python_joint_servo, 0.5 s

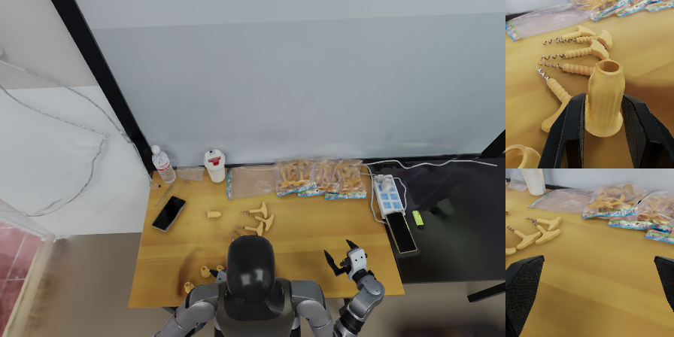R joints 22 -20 -67 -36 30 41 73, 170 -277 181, 89 38 -26, 39 -92 -2, 82. L joints 28 47 -39 -24 -7 -22 17, 158 68 60, 85 -48 -21, -50 -87 -3, 25. Camera -163 -10 1152, 57 1 -82, -2 -100 -2
right.servo_j([0.379, -0.341, -1.175, -0.632, 0.523, 0.721, 1.274])
right.gripper.move(0.082)
left.servo_j([0.494, 0.817, -0.688, -0.425, -0.122, -0.387, 0.296])
left.gripper.move(0.025)

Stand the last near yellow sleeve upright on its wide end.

left.servo_j([0.519, 0.768, -0.714, -0.331, -0.087, -0.475, 0.310])
left.gripper.move(0.014)
